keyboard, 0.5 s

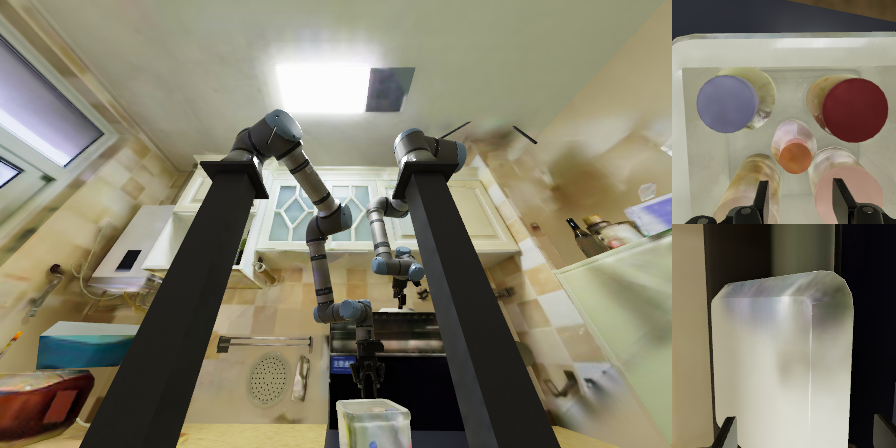R 334 -219 1113, 0 65 76, 0 76 -65, 87. L 123 130 936, 0 100 0, -98 0 -20, 45. Camera 305, 0 -55 83, 100 0 0

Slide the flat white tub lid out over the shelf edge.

L> d1 r24 z43
